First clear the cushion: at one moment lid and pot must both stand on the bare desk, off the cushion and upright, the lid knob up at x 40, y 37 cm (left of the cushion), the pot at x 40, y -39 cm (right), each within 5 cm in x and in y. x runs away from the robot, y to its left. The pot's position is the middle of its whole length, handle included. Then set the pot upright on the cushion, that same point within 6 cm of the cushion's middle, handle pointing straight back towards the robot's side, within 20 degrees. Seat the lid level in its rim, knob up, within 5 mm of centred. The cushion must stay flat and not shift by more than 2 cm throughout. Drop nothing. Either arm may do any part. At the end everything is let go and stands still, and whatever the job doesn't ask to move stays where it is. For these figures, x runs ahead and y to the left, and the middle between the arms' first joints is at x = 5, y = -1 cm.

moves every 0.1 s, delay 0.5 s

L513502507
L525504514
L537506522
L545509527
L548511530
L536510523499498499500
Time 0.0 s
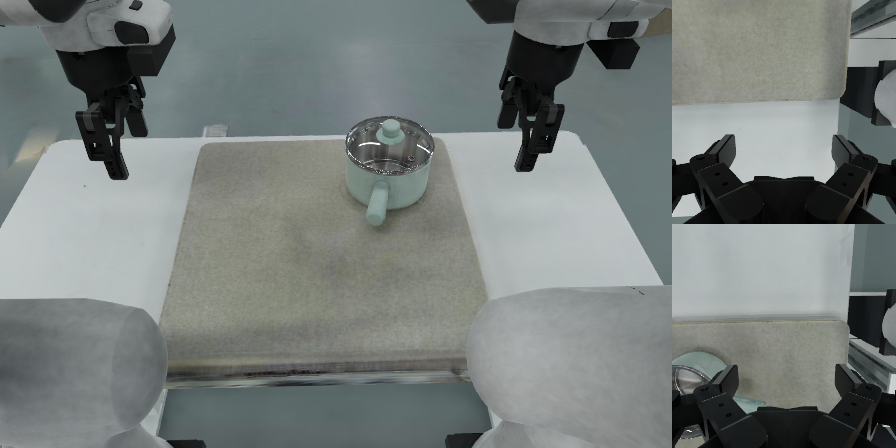C547 R551608380499600497502497400085e553520264 L427608376498600495500495400085e427520262

L536510524
L537509525
L542509527
L535507522
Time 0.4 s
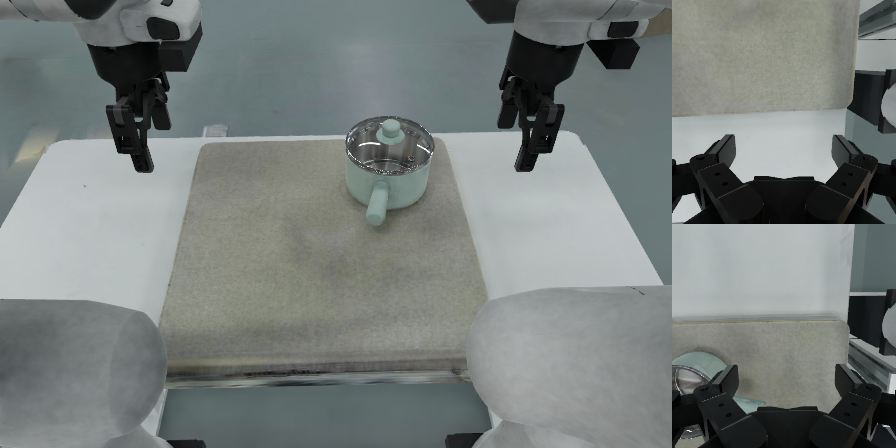C547 R551608380499600497502497400085e553520264 L435608381498600497499497400085e428518266

L537509523500498498500
L539509524
L543510527
L535509521
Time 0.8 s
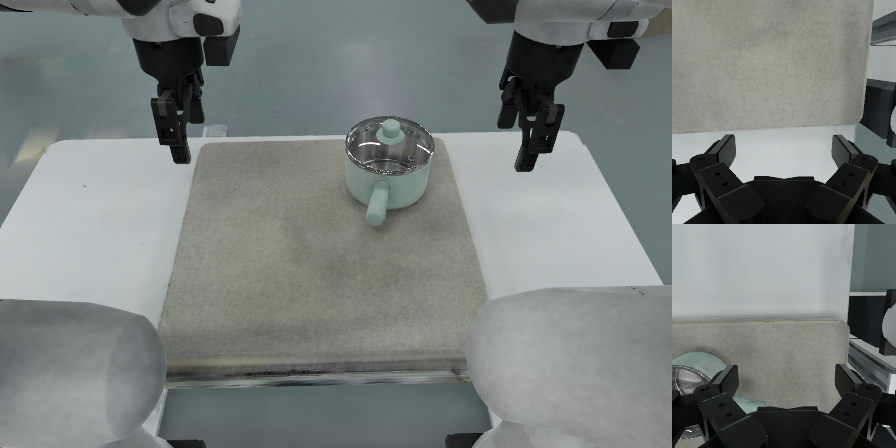C547 R551608380499600497502497400085e553520264 L445610387497600497499497400085e428515275

L538509522
L540510524
L544510527
L536509522
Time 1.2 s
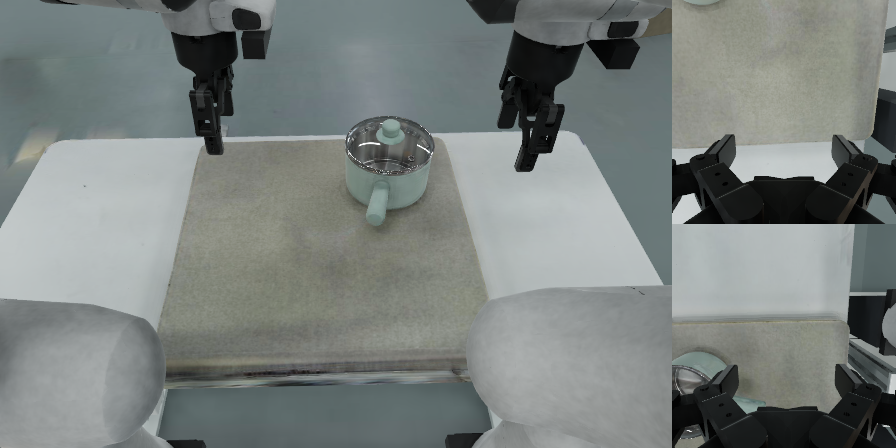C547 R551608380499600497502497400085e553520264 L454611394498600498499498400085e430514283

L537510524
L538510526
L542511529501498500500
L533510524
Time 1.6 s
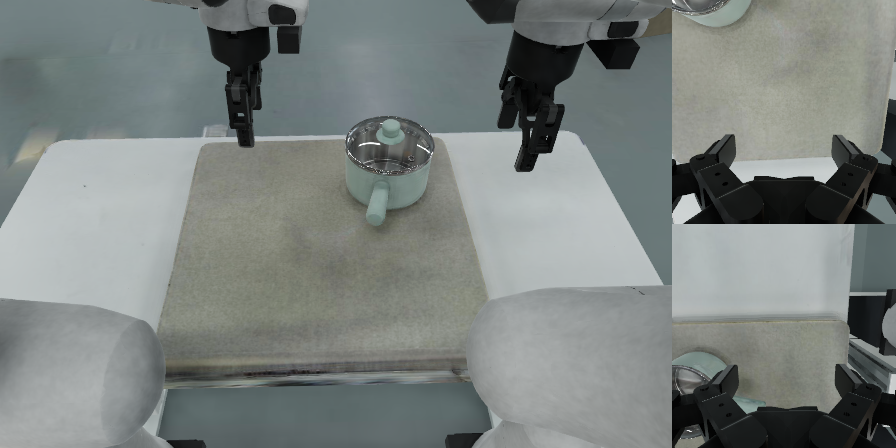C547 R551608380499600497502497400085e553520264 L464613399498600498500498400085e431513292

L535511524
L536511525
L541510529
L533509524
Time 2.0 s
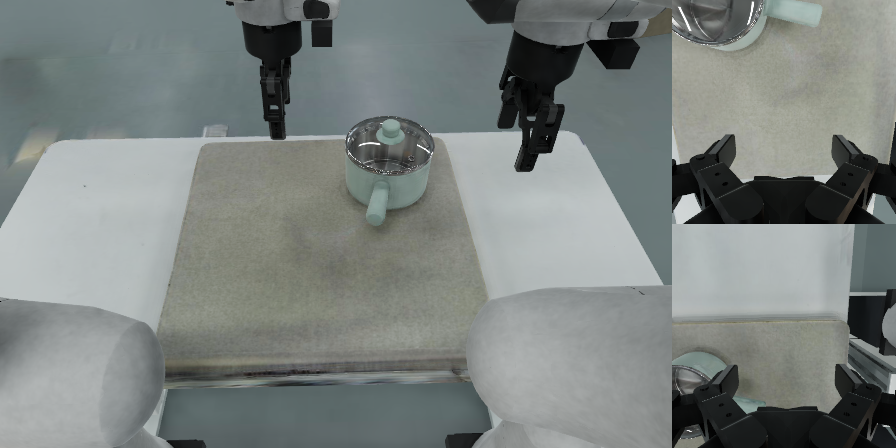C547 R551608380499600497502497400085e553520264 L474614405500600498500498400085e433513301

L535510525
L537511526
L541511529500498500500
L533510523
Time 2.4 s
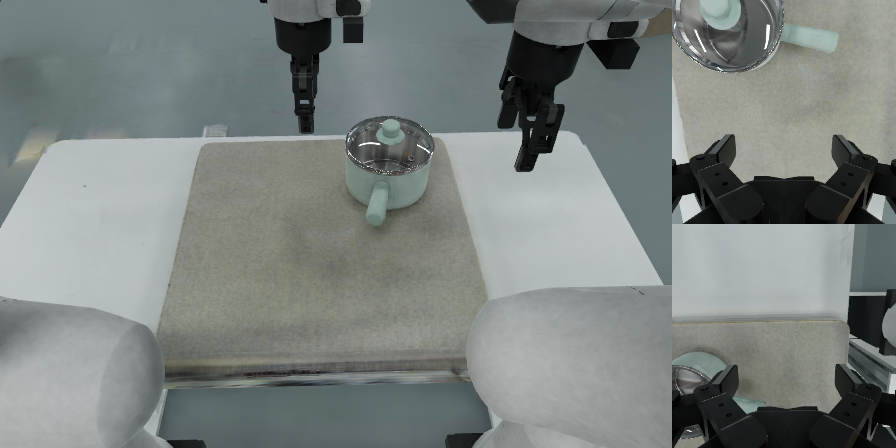C547 R551608380499600497502497400085e553520264 L483616411500600498500498400085e435514310

L535511524
L535510524
L535509524
L533509521500499501500
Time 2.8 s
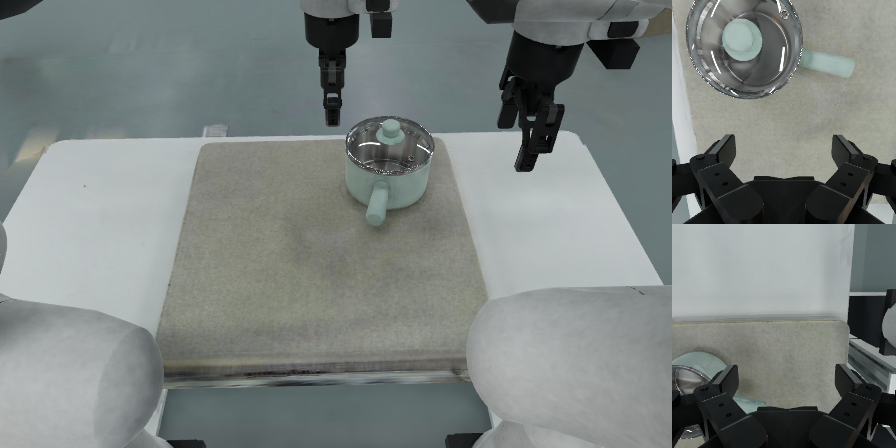C547 R551608380499600497502497400085e553520264 L493618418500600499500499400085e437517319

L528508519
L523508516
L518506514
L515505511499499502500
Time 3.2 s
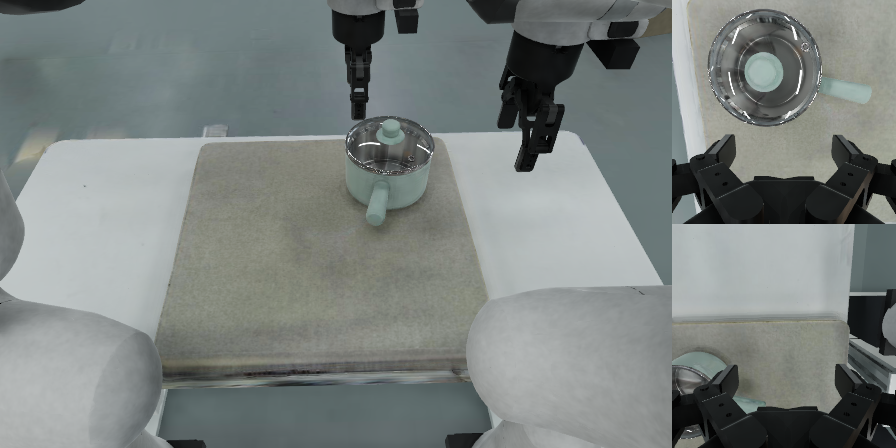C547 R551608380499600497502497400085e553520264 L503619424501600500501500400085e440520328

L512505510499499502500
L511505508499498502500
L510505507499498503500
L510505507499499503500
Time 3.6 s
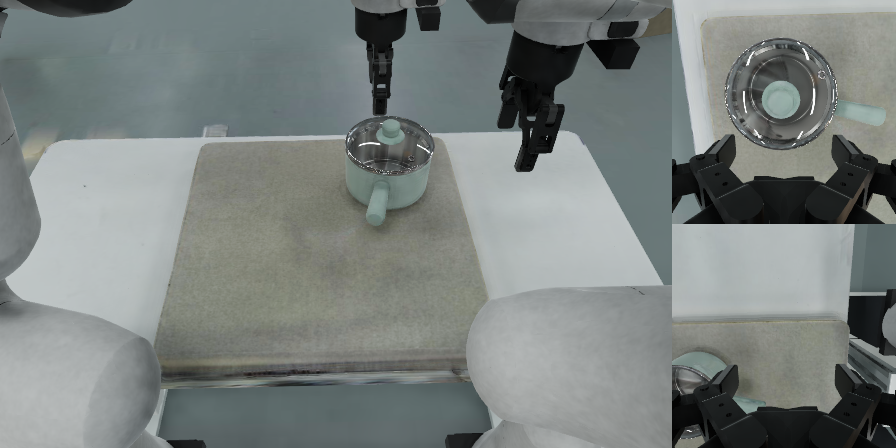C547 R551608380499600497502497400085e553520264 L510621429502600501500501400085e443524334

L509504507
L507504505
L504504504
L502504503
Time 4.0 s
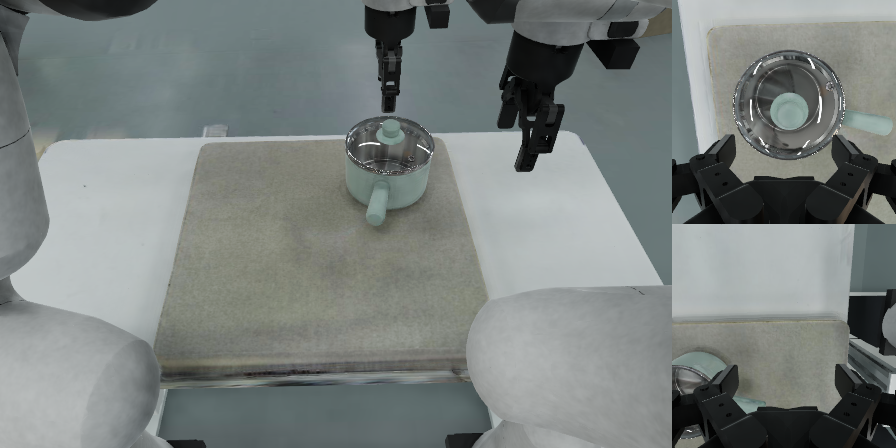C547 R551608380499600497502497400085e553520264 L514622432502600501501501400085e445526338

L500503502
L500503502
L500503501
L501502501
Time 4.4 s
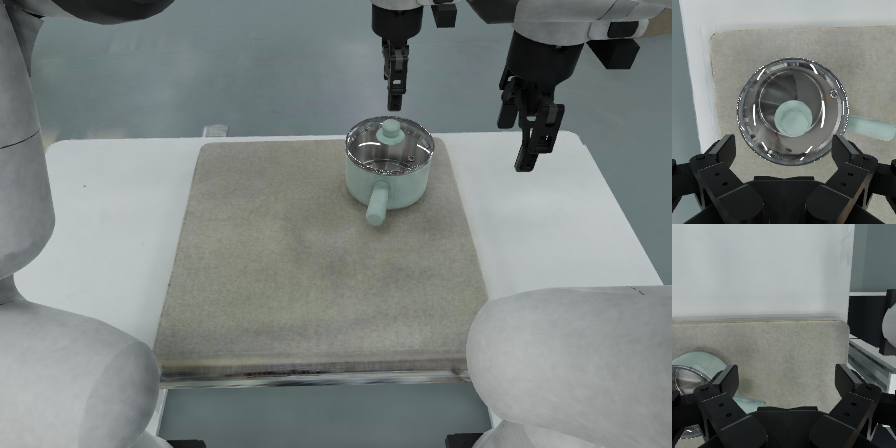C547 R551608380499600497502497400085e553520264 L516622433501600501500501400085e446528340

hold
hold
hold
hold
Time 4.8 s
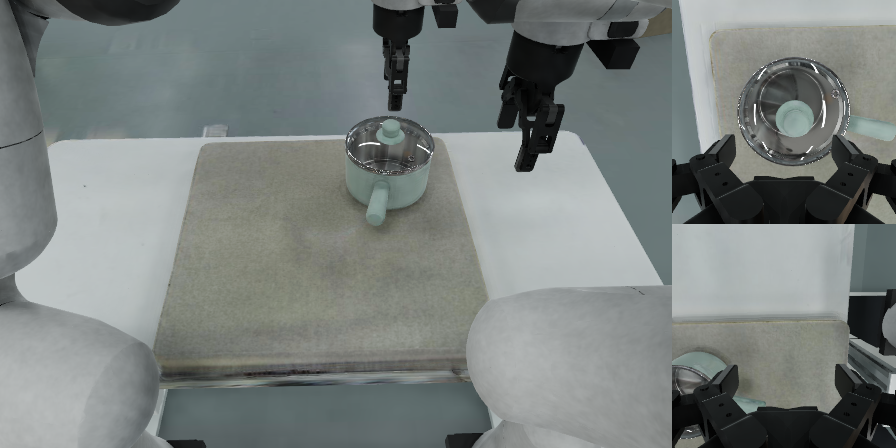C547 R551608380499600497502497400085e553520264 L516622434500600500501500400085e446529340

hold
L499511492
L498523485
L499532485
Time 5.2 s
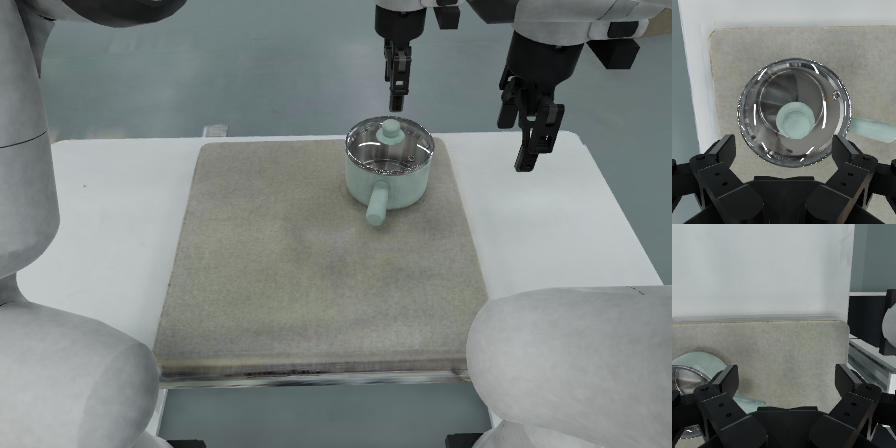C547 R551608380499600497502497400085e553520264 L517623434499600500501500400085e447529341

L499538489
L499533494
L499526498
L499515500502499498500
L499507500502499498500
L500502500503500498500
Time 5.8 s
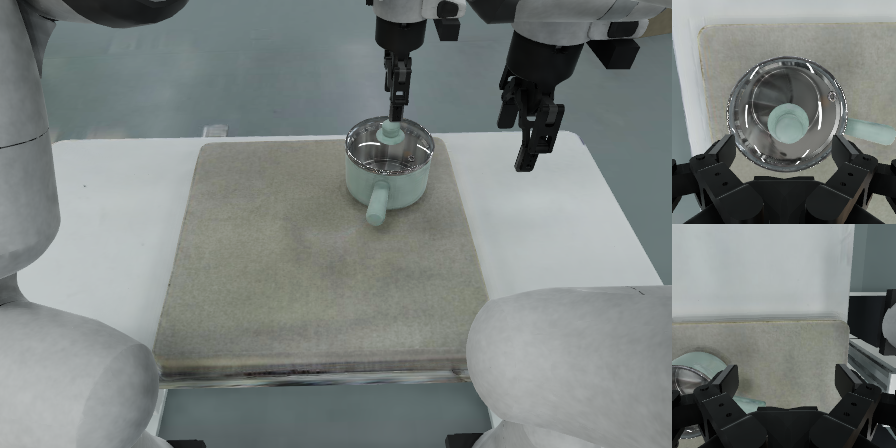C547 R551608380499600497502497400085e553520264 L517628431498600498501498400085e447530342

L500501499503500498500
L500502499502500498460
L499502498502500498460
L498502498502500499460
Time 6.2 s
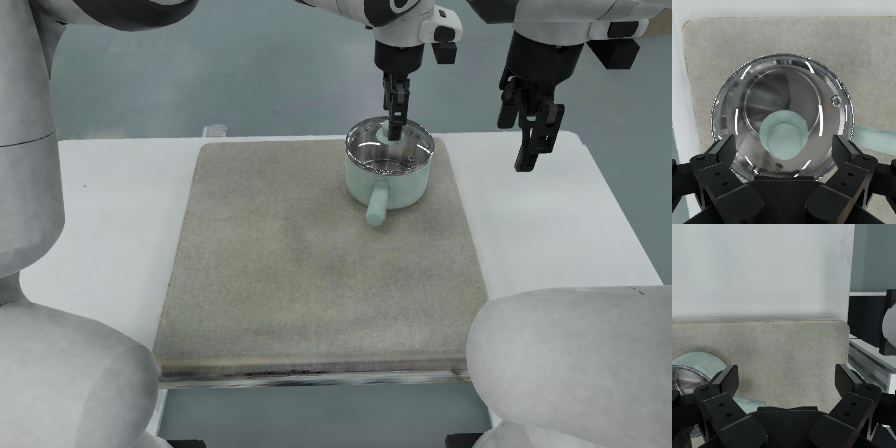C547 R551608380499600497502497400085e553520264 L517635430498600498502498400085e448531343

L498501497501500499460
L497498497501500500460
L497496498501500500460
L498496499500500500460
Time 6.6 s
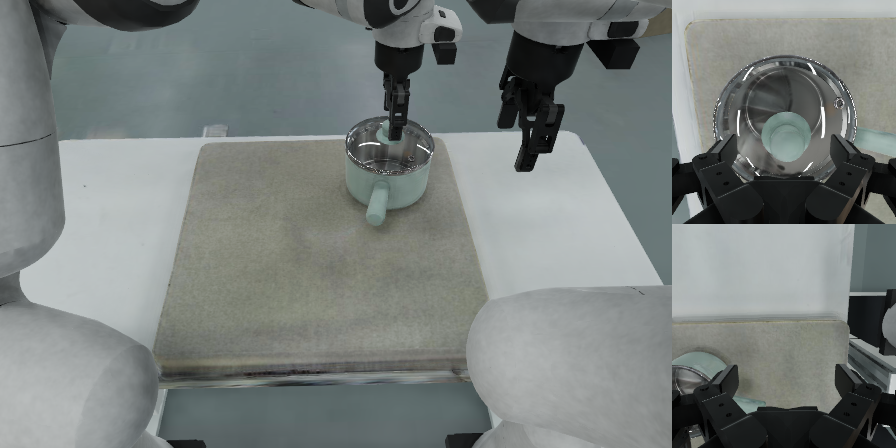C547 R551608380499600497502497400085e553520264 L517635431499600499502499400078e448531343

L499497499500500500461
L497485499500500500470
L496471499500500500470
L496470499499500500470
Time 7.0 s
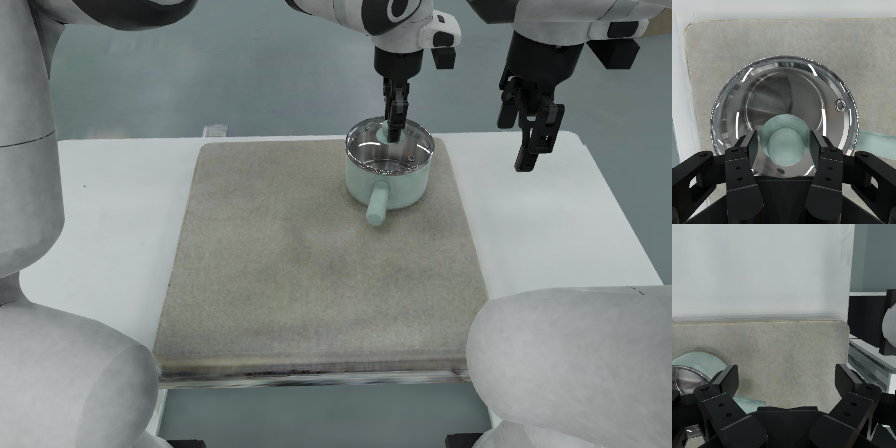C547 R551608380499600497502497400085e553520264 L517637430500600500502500400043e448531343

L482471493
L470477488
L460482483497500499490
L467488484497501499490
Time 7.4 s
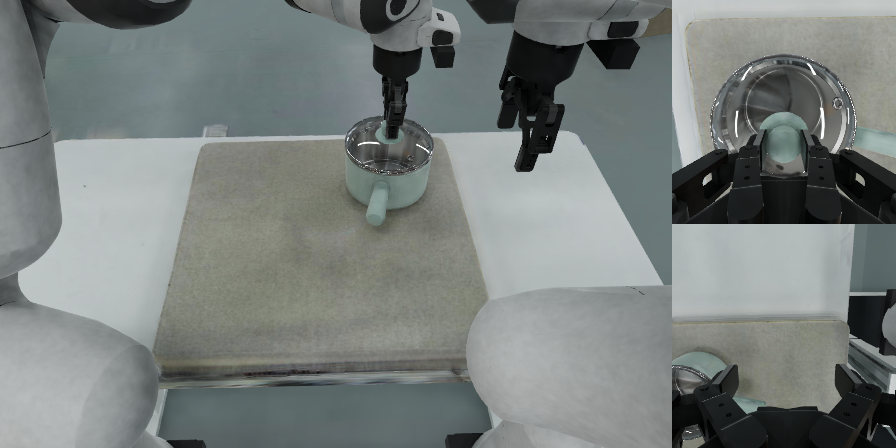C547 R551608380499600497502497400085e553520264 L516635430500600501502501400030e447529341

L465493482497502499490
L465497482498503499490
L461501481498503498490
L468501485499503498490
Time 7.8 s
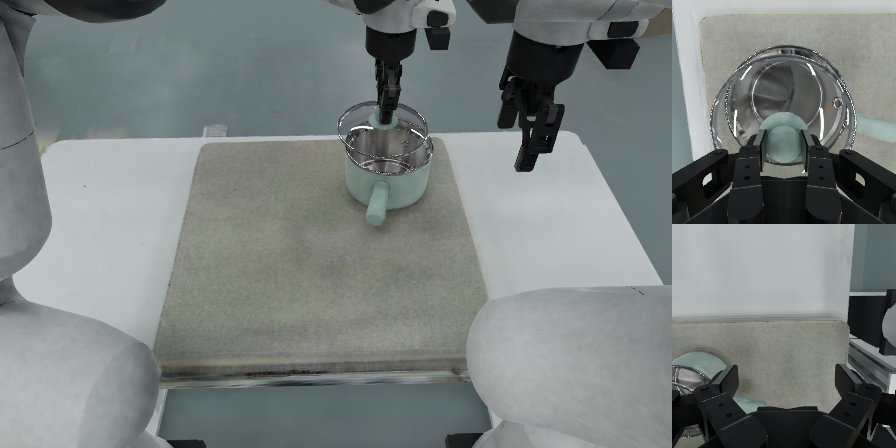C547 R551608380499600497502497400085e553520264 L512628430499600502503502400030e445526337

L466500485499503497490
L465500484500503497490
L462500483500503497490
L469499486500503498490
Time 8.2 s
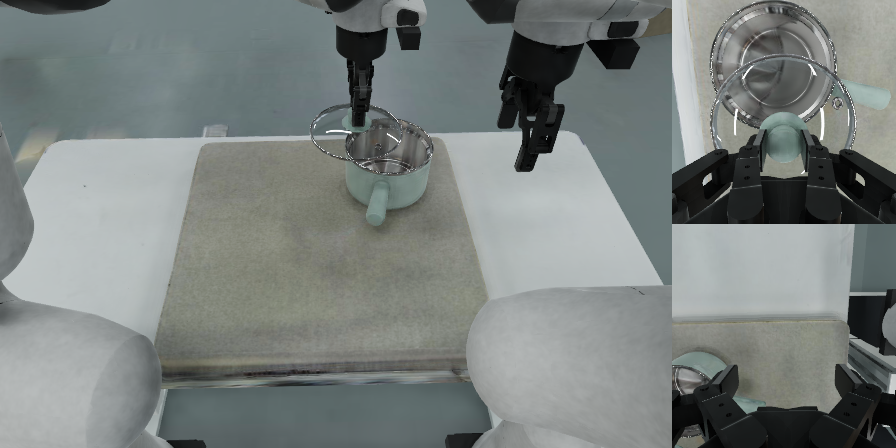C547 R551608380499600497502497400085e553520264 L500626425498600500505501400030e441522330

L468498486500503498490
L467498486500504497490
L463499485500504497490
L470499488500503497490
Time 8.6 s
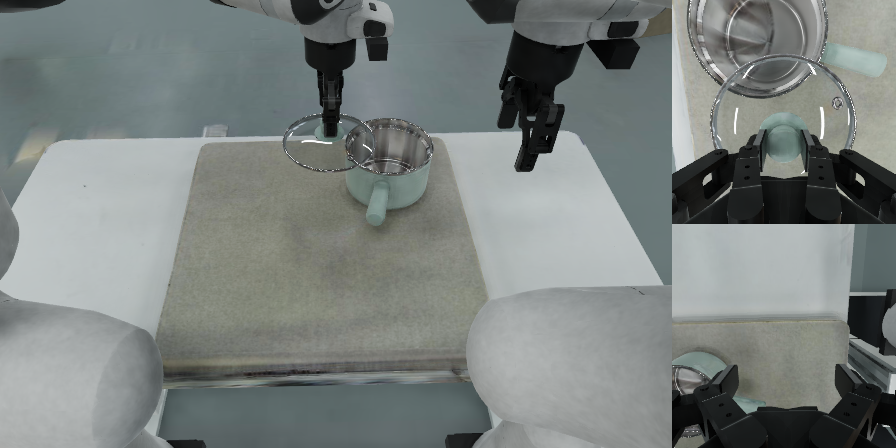C547 R551608380499600497502497400085e553520264 L488628421498600500505500400030e438518324

L468498488500503497490
L468498487500503497490
L464499486500503497490
L471498489501503498490
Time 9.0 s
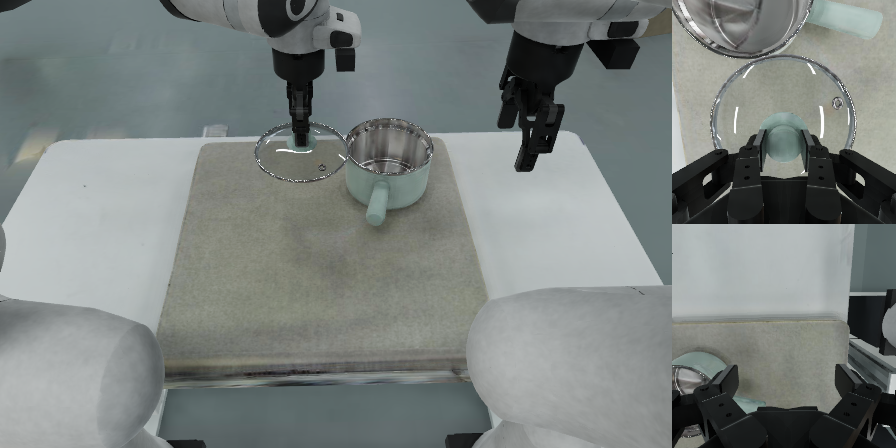C547 R551608380499600497502497400085e553520264 L477629416498600500504500400030e435516317

L469498489501503498490
L468498489501504497490
L464499488500504497490
L471498491500504497490
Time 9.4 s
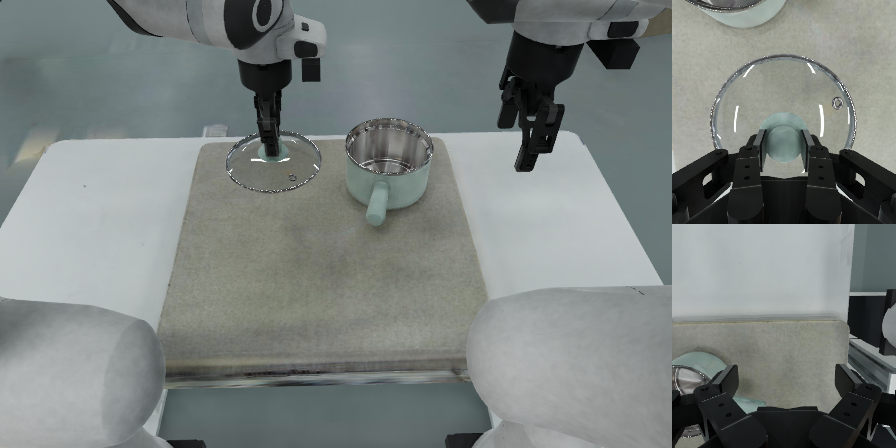C547 R551608380499600497502497400085e553520264 L465631411498600499505499400030e433514311

L470498491501503497490
L469498491501503497490
L464499489501503498490
L471498492501503498490
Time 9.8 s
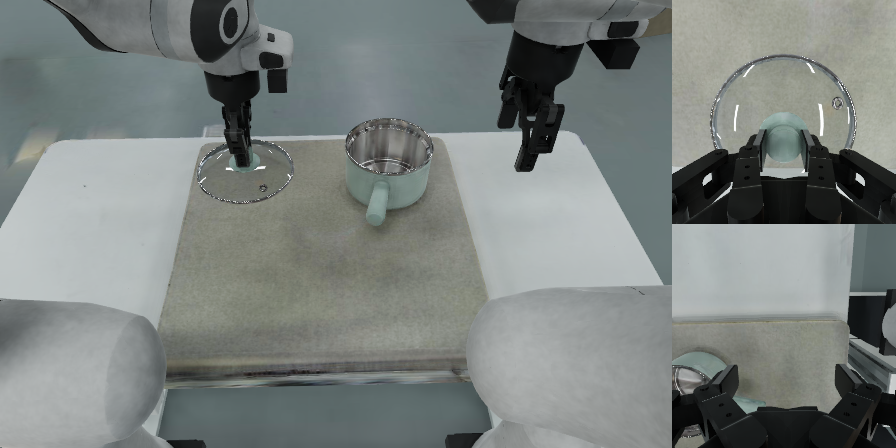C547 R551608380499600497502497400085e553520264 L454632407498600499505499400030e431513305

L469498492501504498490
L467498492501504498490
L462498491501504498490
L469497494501504498490
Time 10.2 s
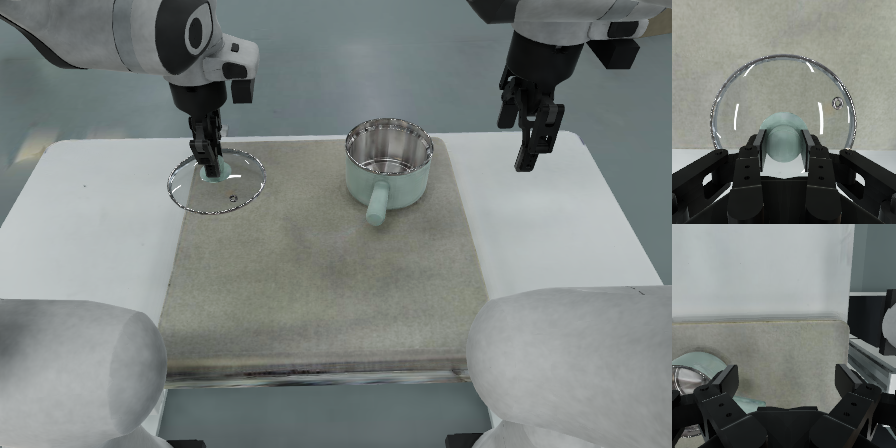C547 R551608380499600497502497400085e553520264 L443633402498600499505499400030e430513300

R497505507500496500500 L467497494502504499490
R493510514501492500500 L465498493502504499490
R490514521501488500500 L459499492502504500490
R490514520501489500500 L465498494501504500490
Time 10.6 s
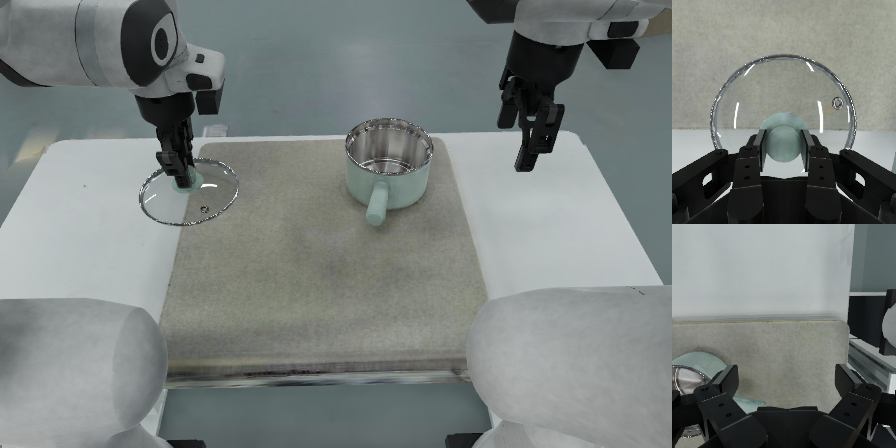C547 R551608380499600497502497400085e553520264 L432635398499600499505499400030e428512296

R489517524501487500500 L463500494501504500490
R488518528501485500500 L462502494501504500490
R487520531501483501500 L458505493501504501490
R489517526500486501500 L465504496501504501490
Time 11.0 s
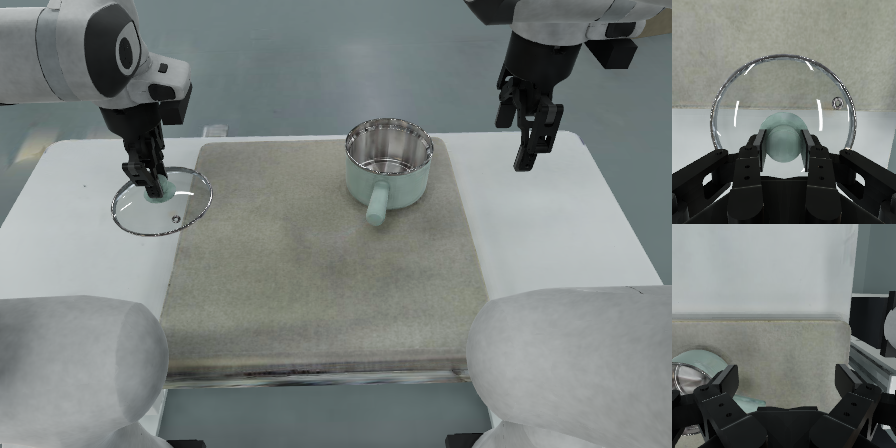C547 R550609381499600498506498400085e553520265 L422636393500600499505499400030e427512292

R489518528500485501500 L467511497501504501490
R489518530501484501500 L469518498501504501490
R488520533501483501500 L466526497501504501490
R490517527501487501500 L471523500500504500490
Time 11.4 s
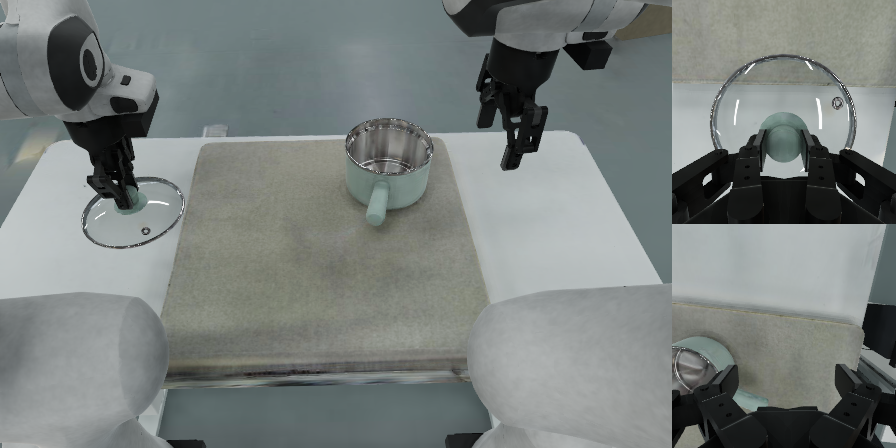C547 R546613386499600500518500402085e554517271 L411638389501600499505499400030e426513290

R490518527501486501500 L476531502499504500490
R489519529501485501500 L480537505499504501490
R488520531501483501500 L482544507499504501490
R490517527501486501500 L485538507499504501490
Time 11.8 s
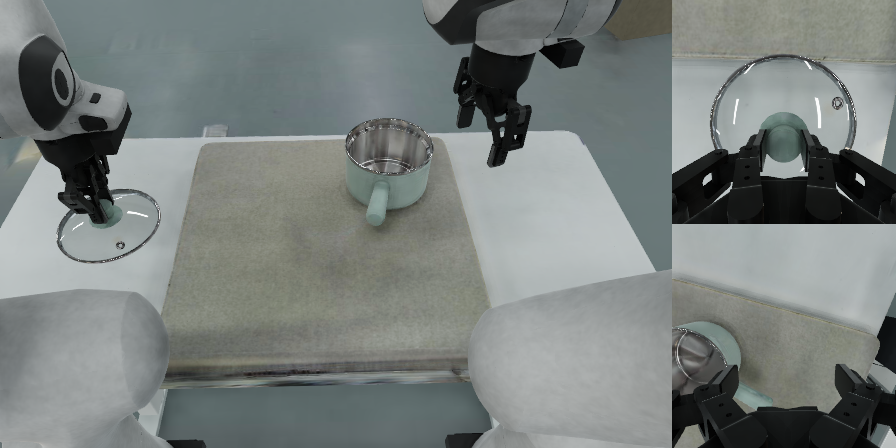C547 R543617393499600500532501405085e554514280 L402642385500600500505500400030e425513291

R488520530501485501500 L487540508499504501490
R488521531501484501500 L490538510499504500490
R487521531501484501500 L491536511499503500490
R489518526501487502500 L493530511499503500490
